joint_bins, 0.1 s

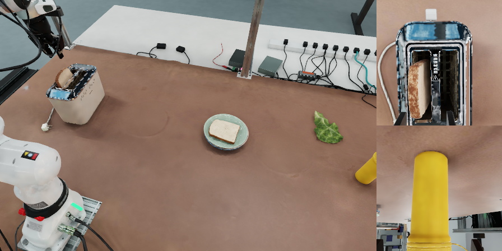R joints -23 53 -5 -73 32 65 23, 498 -618 140, -51 75 -42, -83 -56 0, 89. L joints 7 -2 21 -117 -3 115 25, 491 767 317, 4 -4 -100, 5 -100 4, 46. Camera -185 -17 894, 61 19 -77, 28 -96 -1

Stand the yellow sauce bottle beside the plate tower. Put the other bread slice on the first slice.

128 128 128 128 128 128 128 255 128 128 128 128 128 128 128 131
